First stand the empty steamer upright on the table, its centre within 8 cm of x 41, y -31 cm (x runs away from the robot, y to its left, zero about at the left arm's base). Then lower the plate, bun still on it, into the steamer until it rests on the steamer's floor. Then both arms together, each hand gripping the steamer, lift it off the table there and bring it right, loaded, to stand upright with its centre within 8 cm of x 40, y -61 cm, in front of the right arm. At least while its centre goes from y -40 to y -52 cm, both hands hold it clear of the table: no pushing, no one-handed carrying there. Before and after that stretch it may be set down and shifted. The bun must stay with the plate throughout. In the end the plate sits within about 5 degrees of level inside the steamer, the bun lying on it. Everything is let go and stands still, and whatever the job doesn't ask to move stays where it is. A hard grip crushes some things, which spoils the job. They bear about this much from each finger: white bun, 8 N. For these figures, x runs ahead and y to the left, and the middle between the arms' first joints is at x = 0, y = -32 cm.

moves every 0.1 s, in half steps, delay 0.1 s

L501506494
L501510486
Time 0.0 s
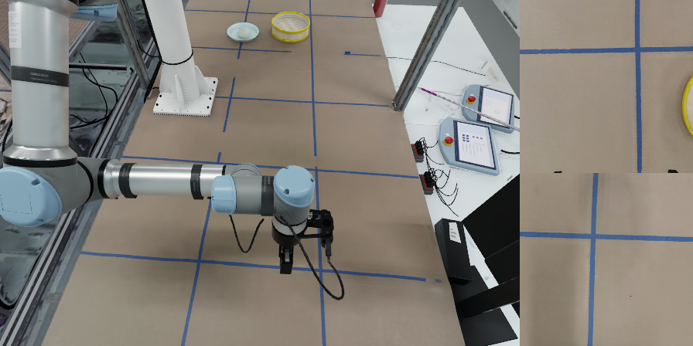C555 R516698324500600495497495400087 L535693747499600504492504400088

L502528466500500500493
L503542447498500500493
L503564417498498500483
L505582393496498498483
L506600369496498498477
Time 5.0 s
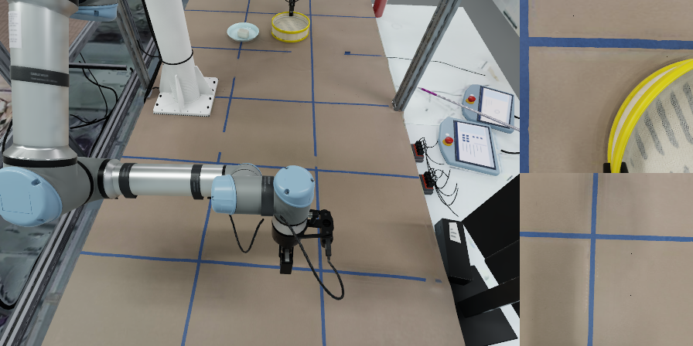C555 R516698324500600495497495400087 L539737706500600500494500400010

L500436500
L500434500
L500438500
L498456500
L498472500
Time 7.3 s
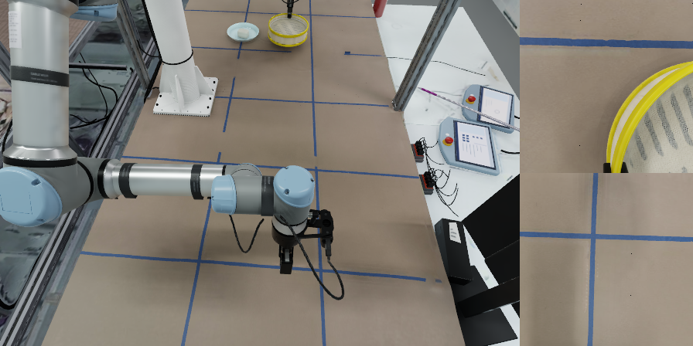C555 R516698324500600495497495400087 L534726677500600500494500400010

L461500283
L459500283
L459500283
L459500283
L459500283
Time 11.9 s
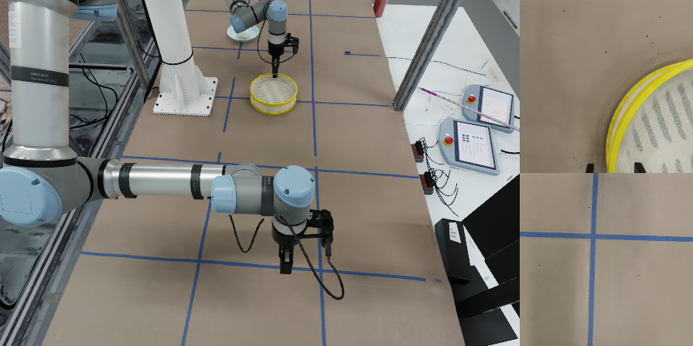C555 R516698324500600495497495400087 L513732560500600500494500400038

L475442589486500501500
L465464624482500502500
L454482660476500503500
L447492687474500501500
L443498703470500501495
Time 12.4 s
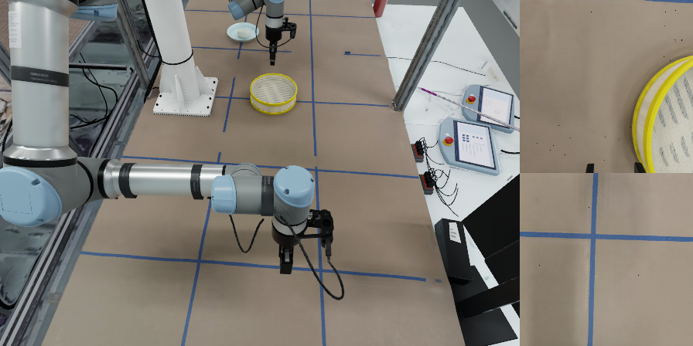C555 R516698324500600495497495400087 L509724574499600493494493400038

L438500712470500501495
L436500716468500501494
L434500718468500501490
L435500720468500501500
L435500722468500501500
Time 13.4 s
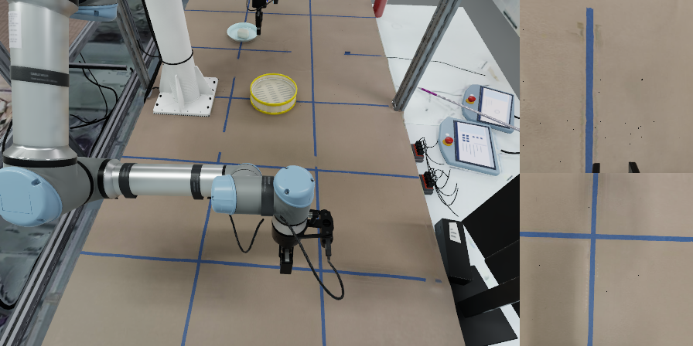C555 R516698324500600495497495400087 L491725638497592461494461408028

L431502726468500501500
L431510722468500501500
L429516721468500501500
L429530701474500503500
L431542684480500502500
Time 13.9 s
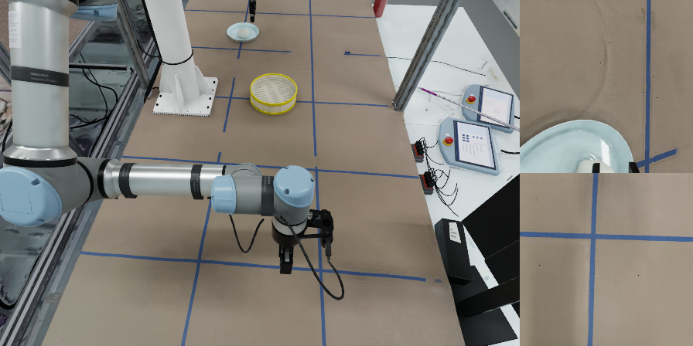C555 R516698324500600495497495400087 L481727671497584446495446416028

L434554658488500501500
L440562635494500501500
L450556600
L462550574
L475534547
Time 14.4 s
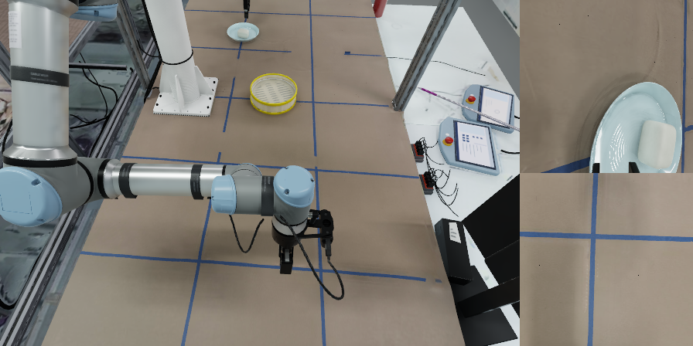C555 R516698324500600495497495400087 L472735694496580440495440420028

L485522526
L493512513
L497506506
hold
hold
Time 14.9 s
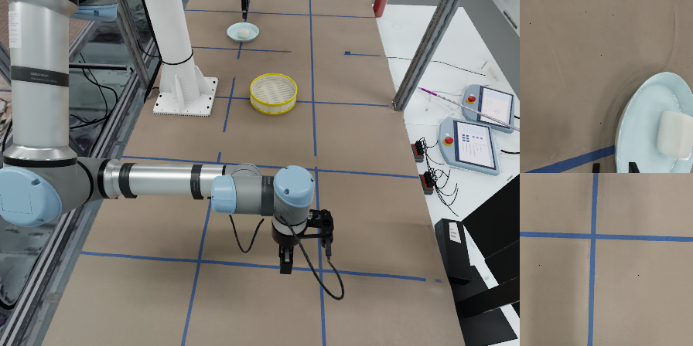C555 R516698324500600495497495400087 L469738698496580440495440420028

hold
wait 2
L501504490
L504506481
L503520470500500500494
L504532461500500500494
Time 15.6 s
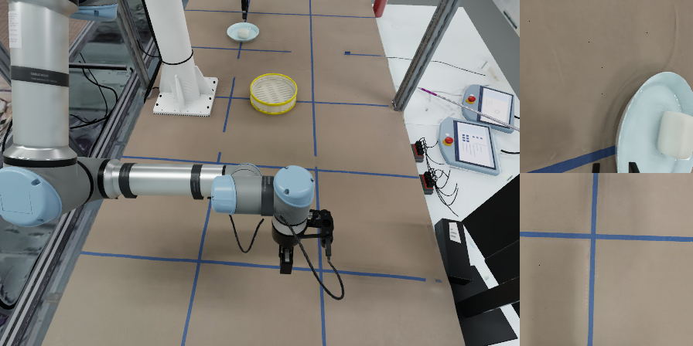C555 R516698324500600495497495400087 L469739698496580440495440420028

L502536462500500500492
L500538466
L499530474500498500494
L500524482
L499516488500500500495
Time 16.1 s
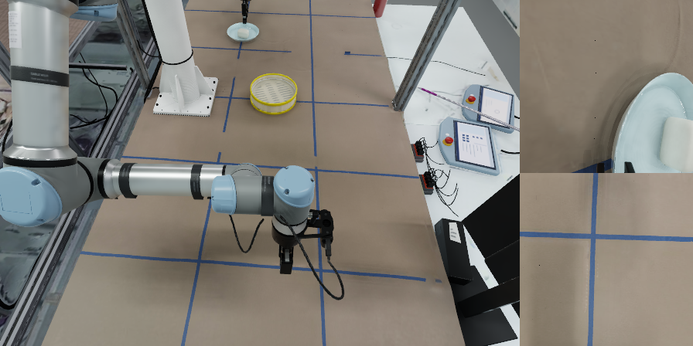C555 R516698324500600495497495400087 L470743692496580440495440420020

L499510492500500500495
L500504496500500500494
L500502498500500500494
L500498500500500500489
L500498500500500500490
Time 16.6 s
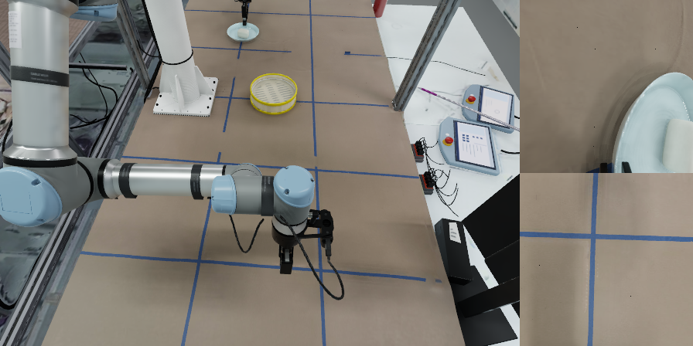C555 R516698324500600495497495400087 L470745691496580440495440420014

L500498500500500500486
L500498500500500500488
L500498500500500500492
L500498500500500500495
hold
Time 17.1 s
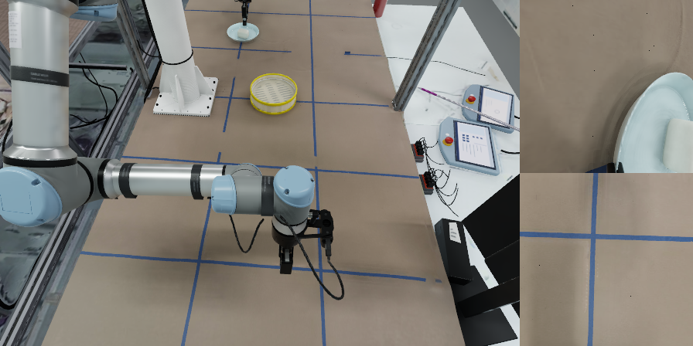C555 R516698324500600495497495400087 L470745691496580440495440420003

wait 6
L500494500
L500490500
L500472500
L500458500
L500446500
L500438500
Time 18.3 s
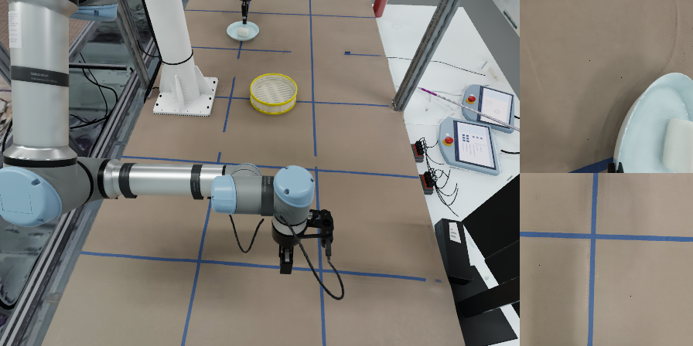C555 R516698324500600495497495400087 L470742691496580440495440420003

L500446500
L500454500
L500470500
L500482498
L500490498
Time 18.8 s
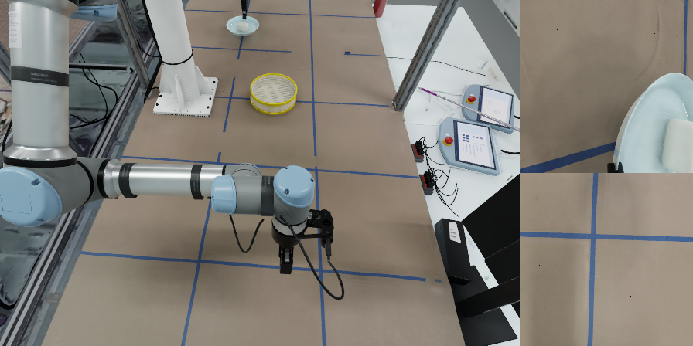C555 R516698324500600495497495400087 L470735691496580440495440420003

L500496498
hold
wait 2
R499500510 L503498492
R498502520 L506498485
R495504553 L512494463
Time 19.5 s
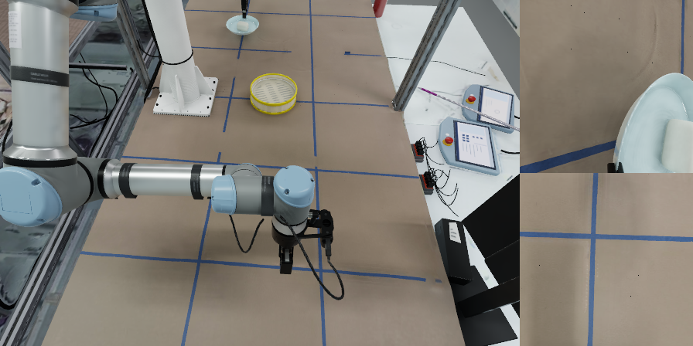C555 R516698324500600495497495400087 L470734691496580440495440420003

R494506579 L518492444
R491510624500500500493 L529486410
R488512658502500500493 L536484384
R486514691502500500489 L545480354
R484516713502500500489 L551476336502500500497
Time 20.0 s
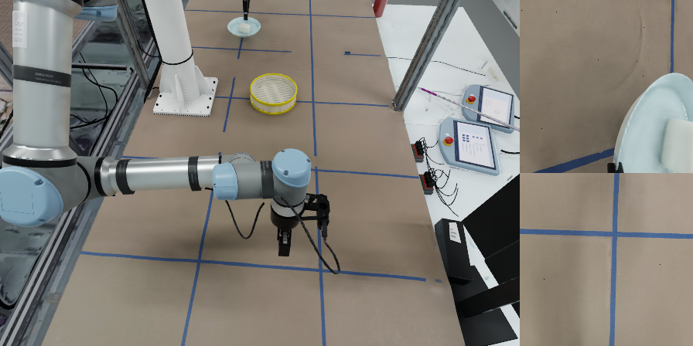C555 R515699338500600496497496400085 L473732681496580440495440420003

R482518727502502500491 L554474323
R481518735502502500492 L555472315
R479518740502502500491 L557472311
R479518742502500500492 L556472309502500500497
R479518743502500500490 L556472309
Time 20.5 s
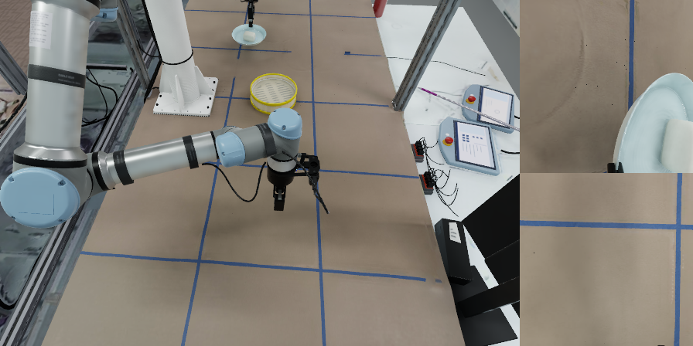C555 R512702371500600496496496400074 L481728656497581441496441419003

R479516743502500500491 L556472309
R479518743502500500491 L556470309502500500497
R479518743502502500492 L556470309
R479518743502502500491 L556472309
R479518743502502500492 L556474307502500500497
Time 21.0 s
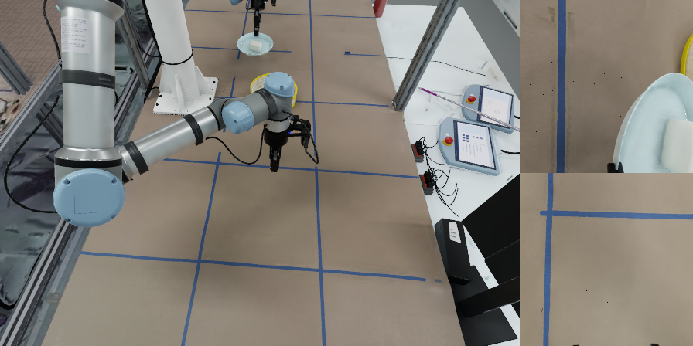C555 R510705407500600497496497400063 L490724627497581442496442419003

R479518743502502500491 L558480307
R479516743502500500492 L558484307504500500497
R479516743502500500490 L558490307
R478516746502500500492 L556492307
R477518744502500500491 L556496307
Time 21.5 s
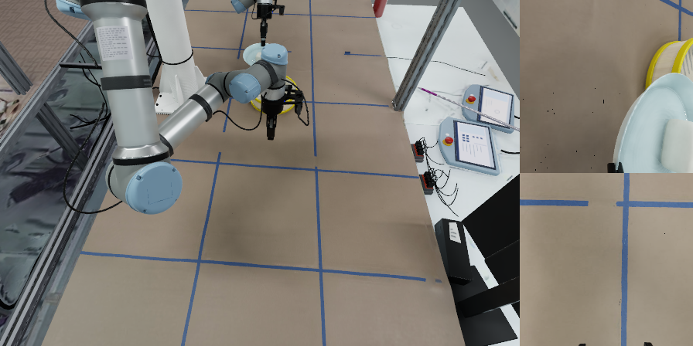C555 R507708444500600498495498400053 L499722599497582443496443418003

R479520743502502500491 L556500307
R479518736502502500491 L555500315502502500497
R480518729502502500493 L552500322
R481516703502502500493 L546500344
R485514679502500500494 L538500363
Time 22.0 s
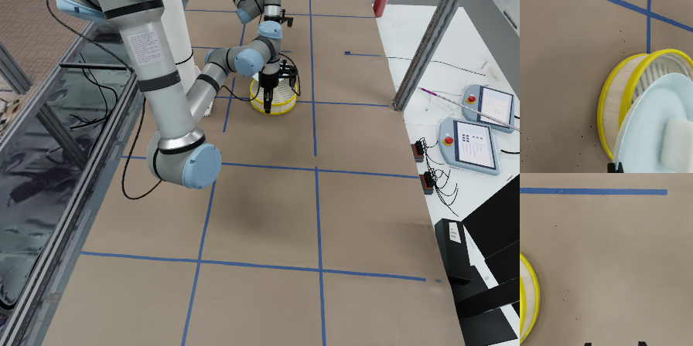C555 R505711480500600499495499400043 L507721571497583444495444417003

R488510636 L529500396
R491508602 L520500421
R493504565 L513500448
R496504539 L507502469
R498502520 L502502482
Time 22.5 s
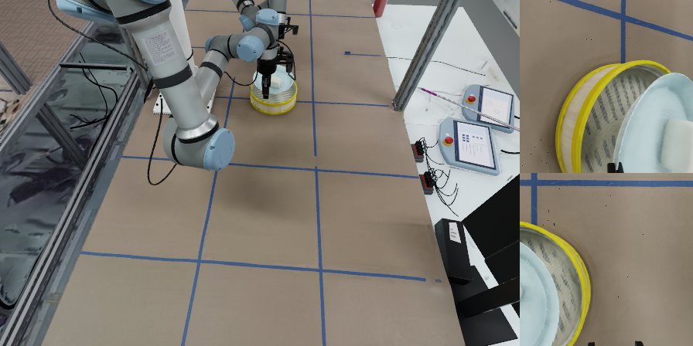C555 R503712499500600500495500400038 L512721556497583444495444417003

R499502510 L501502490
R499502506 L499502494
L500502496
hold
hold
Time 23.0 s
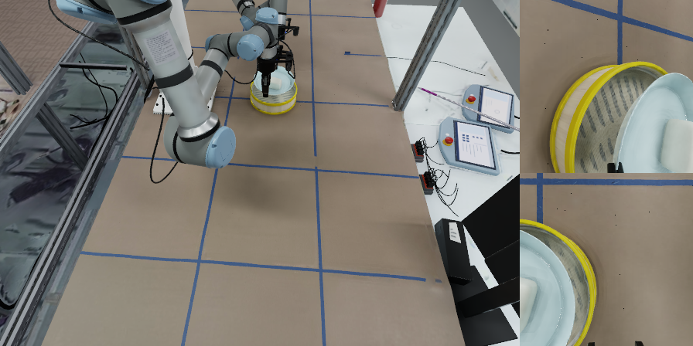C555 R503712501500600500495500400038 L512721555497583444495444417003

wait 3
L500504500
L500510500
L500526500
L500542500
L500550500
L500554498
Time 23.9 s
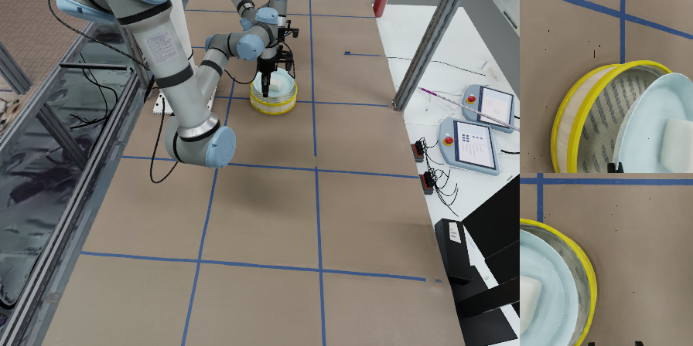C555 R503712502500600500495500400038 L512724555496583444495444417003

L500548498
L500540496
L500534496502498500497
L500530496
L500526496
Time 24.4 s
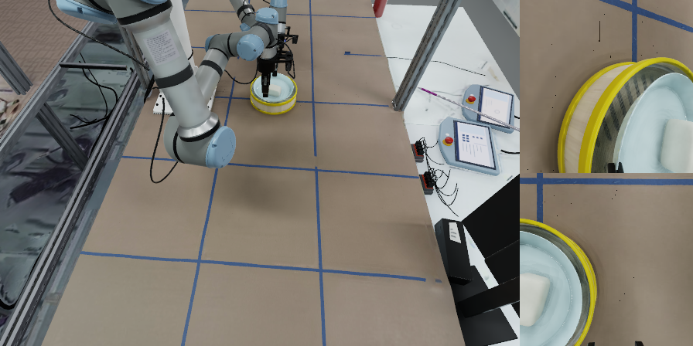C555 R503712501500600500495500400038 L512731554497583444495444417003

L502522496
L502516496
L502510496
L500506498
hold
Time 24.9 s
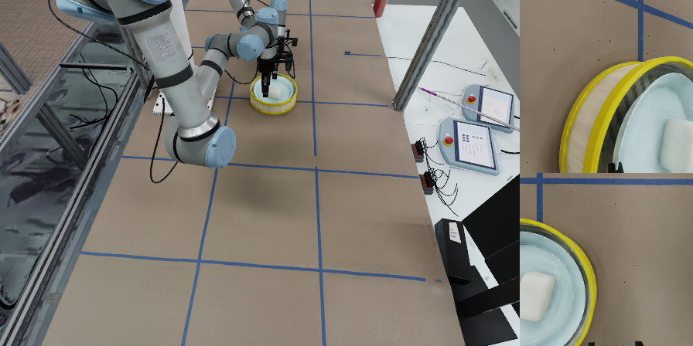C555 R503712501500600500495500400038 L512734554497583445495445417003

hold
hold
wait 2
L500502500502500502514
L500500498502500502505
L500498496502500502510
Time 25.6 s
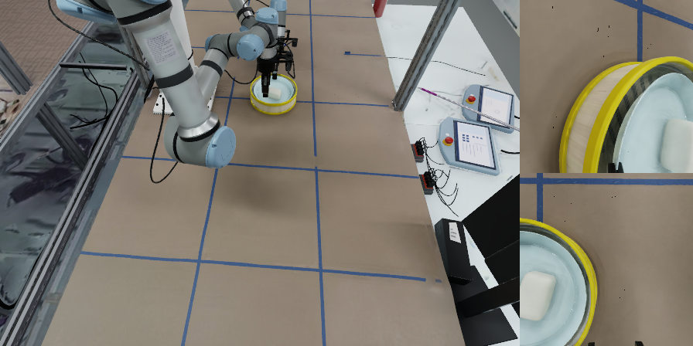C555 R503712501500600500495500400038 L512734553497583445495445417003

L499498494500500500510
L500492502
L500486504
L501478510
L502474516
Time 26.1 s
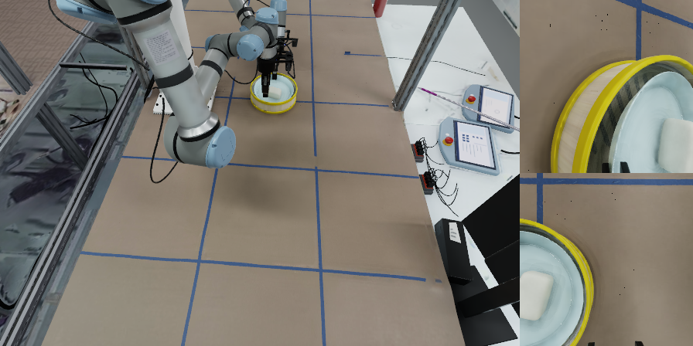C555 R503712501500600500495500400038 L512734553497583445495445417013

L503466524
L505458530
R506508503 L505464530520500500507
R511518507 L505472528538500498507
R522538516 L505482524556500498515
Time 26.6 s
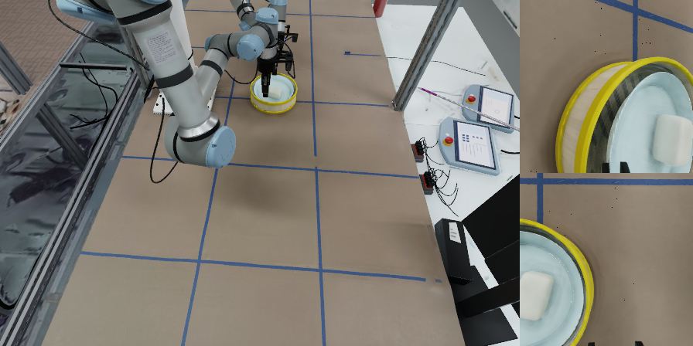C555 R503713502500600500495500400038 L512729556497585447495447416013

R529556523 L502488522570500497515
R535568530 L502492520576500496517
R540576534 L498494518580500496515
R535570530 L498494516570500497513
R531562527 L497494514558502496510
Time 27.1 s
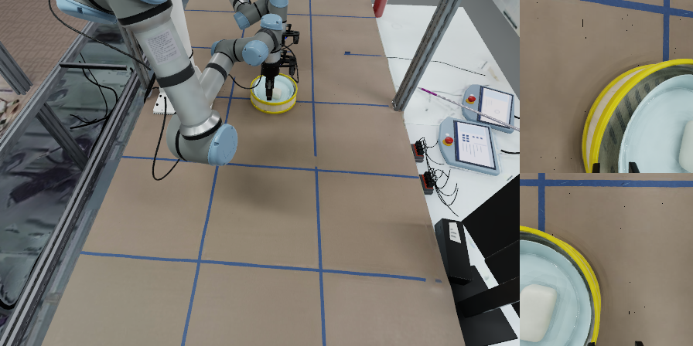C555 R507720505500600500495500400038 L513728558499598479495479402030

R520546520 L497494510540502498506
R511530513 L497494506524502499500
R505518508 L498496504514500499500
R500510504 L498498502506500499500
R498506502
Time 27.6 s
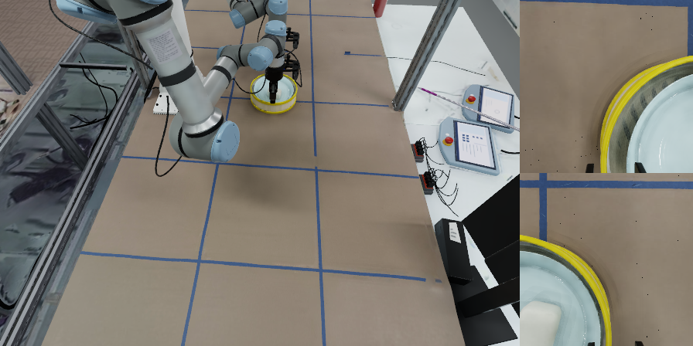C555 R511726507500600500495500400038 L513727560500600499494499400038

R498504502
R498504502
hold
hold
hold
